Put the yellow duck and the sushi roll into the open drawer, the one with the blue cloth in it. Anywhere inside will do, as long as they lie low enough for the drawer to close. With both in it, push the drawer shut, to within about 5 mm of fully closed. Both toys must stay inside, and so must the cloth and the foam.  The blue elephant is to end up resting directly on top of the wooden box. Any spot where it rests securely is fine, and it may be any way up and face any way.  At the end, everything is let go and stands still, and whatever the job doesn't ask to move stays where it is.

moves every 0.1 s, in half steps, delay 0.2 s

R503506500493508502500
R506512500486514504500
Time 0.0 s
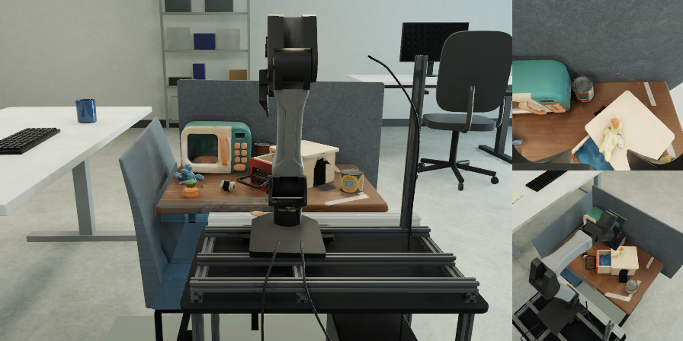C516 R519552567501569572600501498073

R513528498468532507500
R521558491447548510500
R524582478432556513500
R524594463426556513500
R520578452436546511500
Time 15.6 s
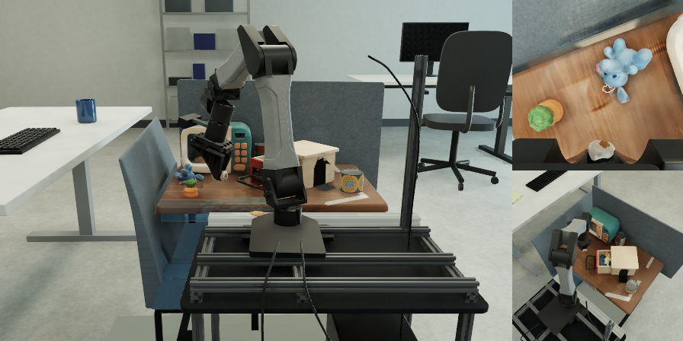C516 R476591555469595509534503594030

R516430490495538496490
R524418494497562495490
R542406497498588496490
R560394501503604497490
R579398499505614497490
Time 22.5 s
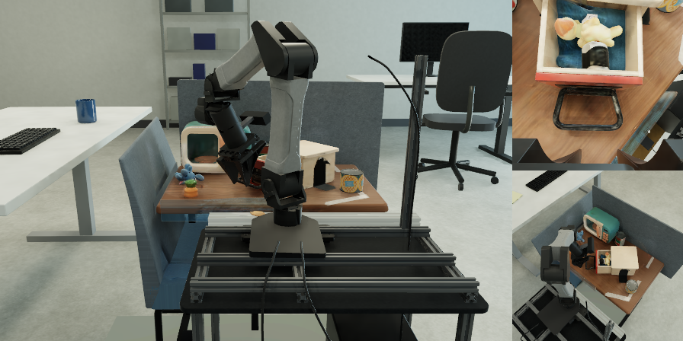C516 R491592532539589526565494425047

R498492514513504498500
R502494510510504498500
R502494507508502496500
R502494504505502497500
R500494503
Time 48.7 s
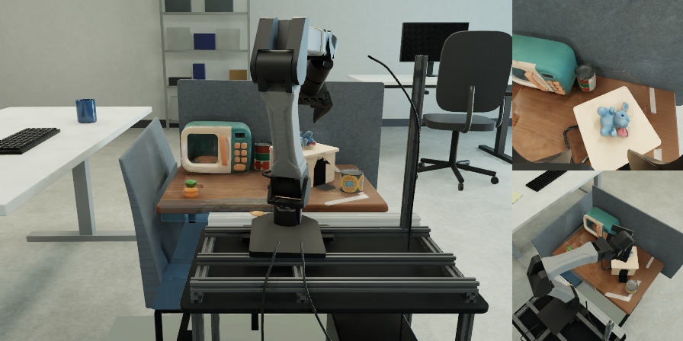C516 R533556560478566572596503526074

done
